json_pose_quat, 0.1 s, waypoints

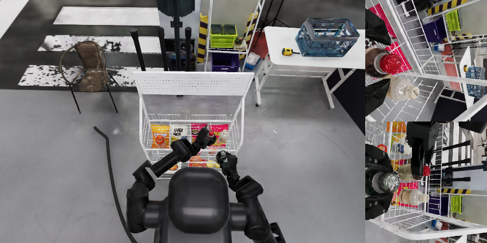R 404 -190 161, 85 11 -51, 13 -99 0, 35. L 568 -121 117, 72 -48 -51, -55 -83 1, 66. Camera -81 36 1362, 51 3 -86, 5 -100 -1
{"right": {"position": [0.404, -0.190, 0.161], "rotation": [0.033, -0.866, -0.057, -0.495], "gripper": 0.035}, "left": {"position": [0.568, -0.121, 0.117], "rotation": [0.146, 0.832, -0.250, 0.474], "gripper": 0.066}}

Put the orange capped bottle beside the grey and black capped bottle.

{"right": {"rotation": [0.033, -0.867, -0.056, -0.494], "gripper": 0.014}, "left": {"position": [0.558, -0.110, 0.132], "rotation": [0.141, 0.833, -0.245, 0.474], "gripper": 0.067}}
